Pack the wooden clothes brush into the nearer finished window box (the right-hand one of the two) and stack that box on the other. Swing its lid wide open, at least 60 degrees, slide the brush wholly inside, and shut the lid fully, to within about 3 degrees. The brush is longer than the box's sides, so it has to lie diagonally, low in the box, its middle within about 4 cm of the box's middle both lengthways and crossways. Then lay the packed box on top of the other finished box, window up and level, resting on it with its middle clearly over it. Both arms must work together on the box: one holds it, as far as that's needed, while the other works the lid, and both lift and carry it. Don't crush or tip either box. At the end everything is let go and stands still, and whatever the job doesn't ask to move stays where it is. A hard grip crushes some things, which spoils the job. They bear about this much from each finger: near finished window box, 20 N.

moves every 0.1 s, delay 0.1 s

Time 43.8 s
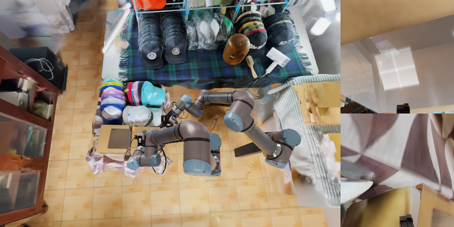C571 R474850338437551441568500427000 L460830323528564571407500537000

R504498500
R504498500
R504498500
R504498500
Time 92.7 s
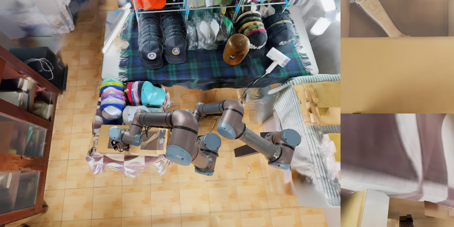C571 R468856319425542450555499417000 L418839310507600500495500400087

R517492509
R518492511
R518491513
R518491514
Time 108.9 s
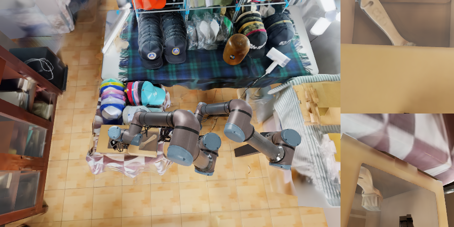C571 R470840310427543447558499419000 L418836310507600500495500400000

R500475500 L501480500
R500474500 L501478499
R500473500 L502477499
R500473500 L502477499
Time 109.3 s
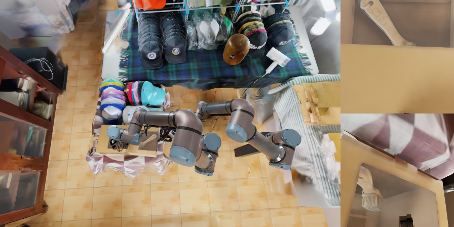C571 R470835310427543447558499419000 L418832310507600500495500400000

R500478500 L501482499
R500484500 L501488500
R500489500 L501493500
R500493500 L501497500
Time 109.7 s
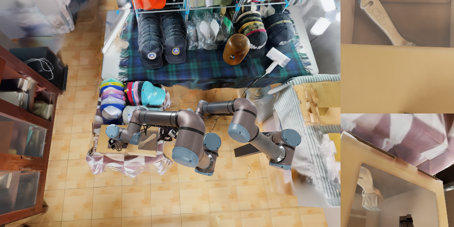C571 R470831310427543447558499419000 L418827310507600500495500400000

R500495500
R500496500
R500496500
R500496500
R500489500 L501493500
R500482500 L501486500
R500475500 L501479500
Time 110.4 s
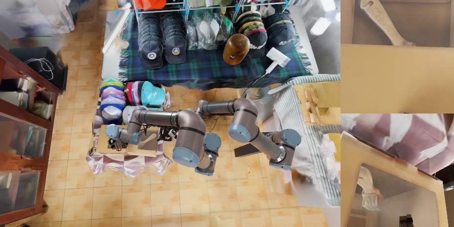C571 R470830310427543447558499419000 L418826310507600500495500400000

R500471500 L501475500
R500468500 L502472500
R500467500 L502471500
R500467500 L502470500
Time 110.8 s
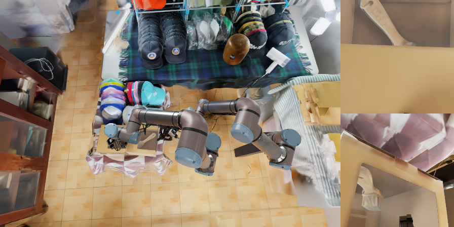C571 R470824310427543447558499419000 L418821310507600500495500400000

R500467500 L502470500
R500467500 L502470500
R500466500 L502471500
R500466500 L502471500
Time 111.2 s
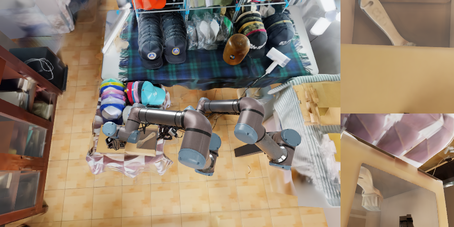C571 R470817310427543447558499419000 L418813310506600500495500400000

R500466500 L502471500
R500466500 L502471500
R500466500 L502470500
R501474500 L502478500
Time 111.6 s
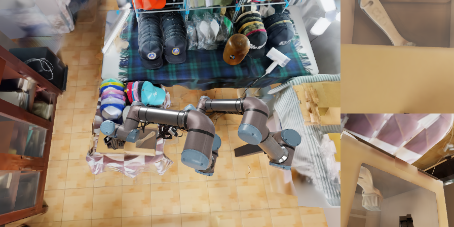C571 R470810310427543447558499419000 L417806310506600500495500400000

R500481500 L502485500
R500487500 L501492500
R500492500 L501496500
R500494500 L501498500
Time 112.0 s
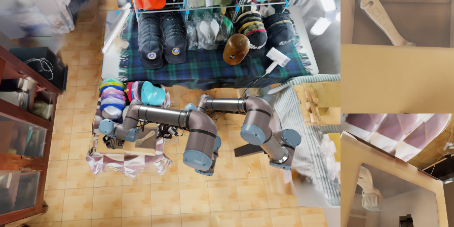C571 R470805310427543447558499419000 L418802310507600500495500400000

R500495500
R500495500
R500495500
R494495501 L495500500
R488494501501501502500 L490500500
R483493501 L484500500
R479495501 L480502500
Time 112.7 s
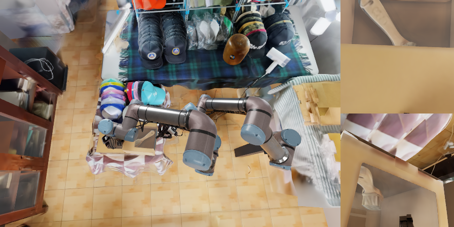C571 R469804310427543447558500419000 L416801310506600500495500400000

R479495501 L480502500
R478495501501503501500 L479502501
R477497501501505500500 L478502501
R476498501501507499500 L477502501
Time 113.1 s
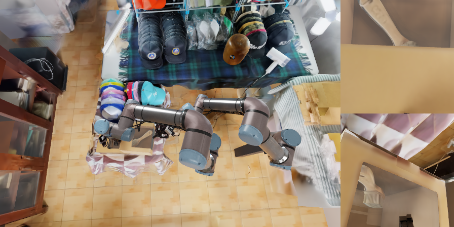C571 R464803311425542448557501418000 L411801311506600500495500400000

R475498501501508499500 L477501500
R477498501501507499500 L479501500
R477498501501507499500 L479501500
R478498501501507499500 L480502500
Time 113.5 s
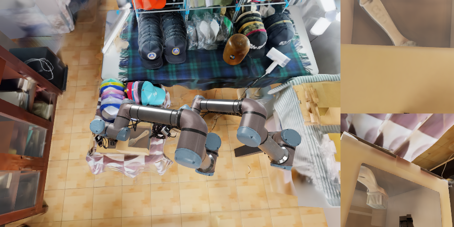C571 R458803311423544453552500415000 L406801311506600500495500400000

R479498501501507499500 L480502500
R480498501501507499500 L482502500
R482498500501506499500 L483502500
R483498500501506499500 L485502500
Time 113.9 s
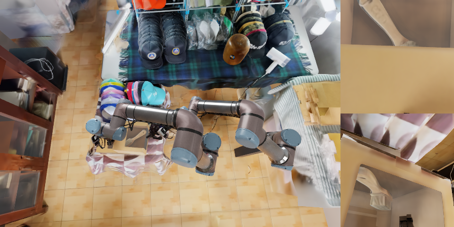C571 R453803311421545458547500412000 L401801311506600500495500400000

R486499500501505499500 L487502500
R487499500501504499500 L489502500
R488499501500504499500 L490502500
R489499501500504499500 L491502500
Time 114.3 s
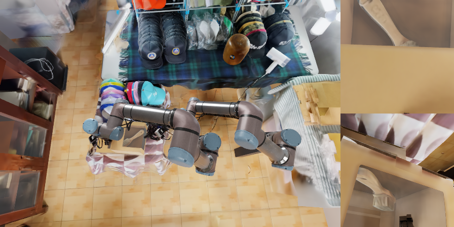C571 R449803311420546462543501410000 L397801311506600500495500400000

R490499501500503499500 L491502500
R491499500500503499500 L492502500
R492499500 L493502500
R492499500501503500500 L494502500
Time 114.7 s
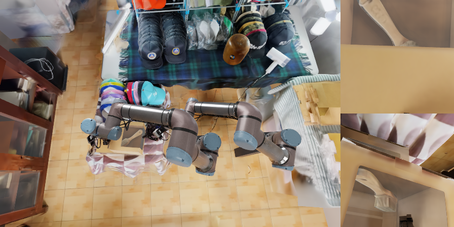C571 R447803311419547464541500409000 L395801311506600500495500400000

R493499500 L494502500
R494499500 L495502500
R494499500500502500500 L496502499
R495499501 L496502499
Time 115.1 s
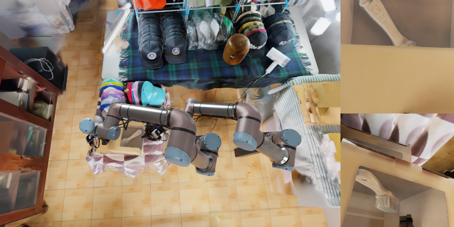C571 R445803311419547466539501408000 L393801311506600500495500400000

R495499501 L496502499
R495499501500502500500 L497502500
R495499500 L497502500
R496499500 L497502500
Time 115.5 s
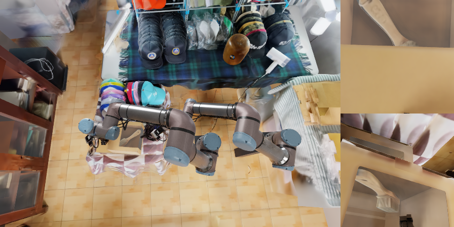C571 R444803311418547467538500407000 L392801311506600500495500400000

R496499500501502499500 L497502500
R496499500 L497502499
R496499500 L497502499
R496499500 L497502499
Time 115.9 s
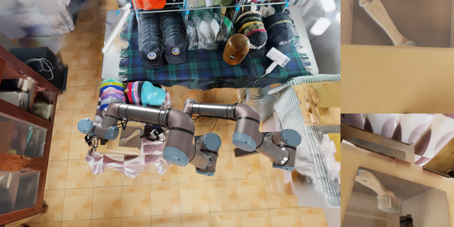C571 R443803311418548468536501407000 L391801311506600500495500400000

R496499500500501500500 L497502500
R497499500 L498502500
R498499500 L499502500
L500502500
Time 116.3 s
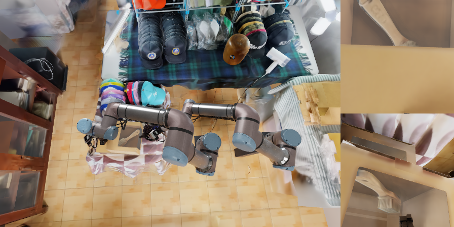C571 R442803311418548469536501407000 L390801311506600500495500400000

L500502499
L501502499
L501502499
L501502499
L501502500
R494500500500502500500 L495503500
R488502501500504499500 L489503500
R482503501500506498500 L484504501
R479504501501507498500 L481504500
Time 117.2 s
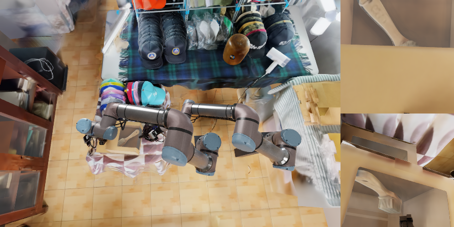C571 R441803311418549470534500406000 L389801311506600500495500400000

R477505501501508497500 L479504500
R482504500501506498500 L484504500
R481503500500506498500 L483504500
R480502500500507498500 L482504501
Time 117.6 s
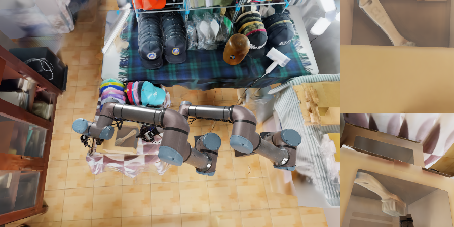C571 R436804312417551475529500404000 L384802312506600500495500400000

R478501501500507498500 L480504501
R477501501501508498500 L479505501
R476501501501508498500 L479505501
R476501501501507499500 L479505500
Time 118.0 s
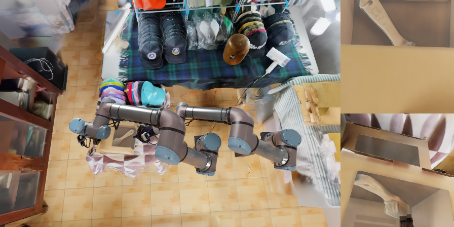C571 R431805312417552480523500403000 L379802312506600500495500400000

R477501501500507499500 L479505500
R478501501500506499500 L480505500
R480501501500505499500 L482505500
R481500501500504499500 L483505500
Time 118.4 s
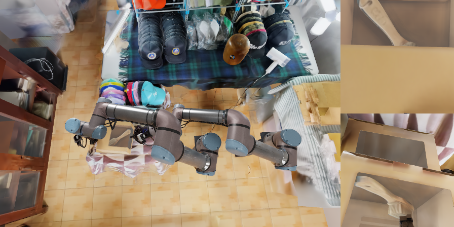C571 R425806312417553485517500401000 L373803312506600500495500400000

R483500500500504499500 L485504500
R485500500500503499500 L487504500
R486501500 L489505500
R488502500 L490506500
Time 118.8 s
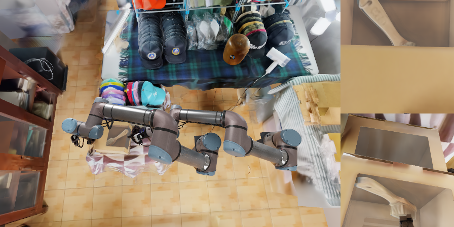C571 R421806312417554488514500401000 L369803312506600500495500400000

R489502500 L491506500
R491503500 L493507500
R492502500 L494507500
R493502500 L495507499
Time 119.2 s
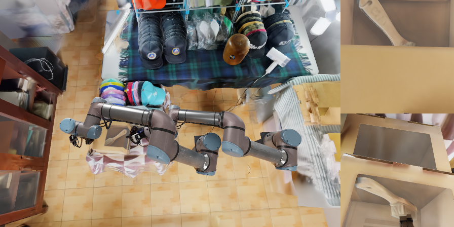C571 R418807312417555489513500401000 L367804313506600500495500400000

R493502500 L495506499
R494502500 L496506499
R494502500 L496505499
R495501500 L497505500
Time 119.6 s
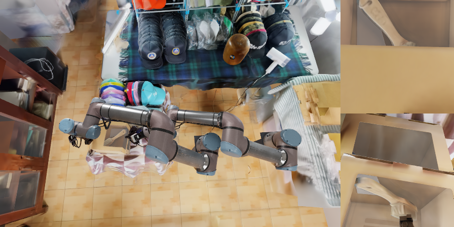C571 R417808312417555489513500401000 L365805313506600500495500400000

R495501500 L497505500
R496501500 L498505500
R496501500 L498505500
R496501499 L498505499
